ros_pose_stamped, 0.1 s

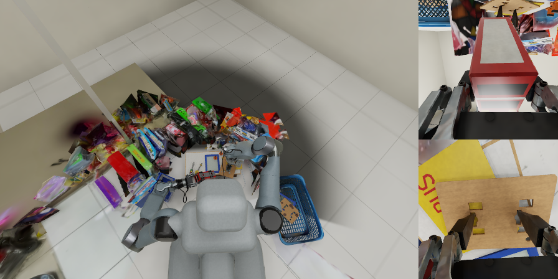R 462 -133 139, 0 0 -100, -94 34 0, 67. L 348 72 267, 28 -96 -10, 96 28 -1, 50. Camera -85 35 1647, 47 -1 -88, -3 -100 -1
right_pose: {position: {x: 0.4616, y: -0.1334, z: 0.1389}, orientation: {x: -0.574, y: 0.819, z: -0.001, w: 0.001}}
right_gripper: {position: 0.0666}
left_pose: {position: {x: 0.3479, y: 0.0716, z: 0.2670}, orientation: {x: 0.443, y: 0.593, z: -0.406, w: 0.536}}
left_gripper: {position: 0.0501}

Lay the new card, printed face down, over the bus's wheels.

right_pose: {position: {x: 0.4623, y: -0.1345, z: 0.1390}, orientation: {x: -0.575, y: 0.818, z: 0.001, w: 0.003}}
right_gripper: {position: 0.0267}
left_pose: {position: {x: 0.3477, y: 0.0715, z: 0.2668}, orientation: {x: 0.443, y: 0.593, z: -0.406, w: 0.536}}
left_gripper: {position: 0.0086}
